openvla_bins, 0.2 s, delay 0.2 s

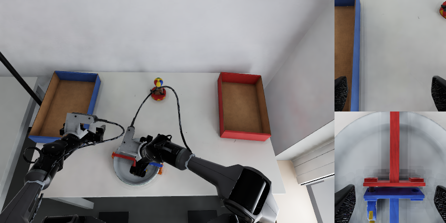R -104 178 793, -36 38 85, 25 -84 48, 89. L -283 58 788, 14 -31 94, 99 14 -10, 93. Camera 850, 3 -48 -87

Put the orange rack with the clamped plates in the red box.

127 129 130 128 128 128 245 128 128 128 129 129 129 255
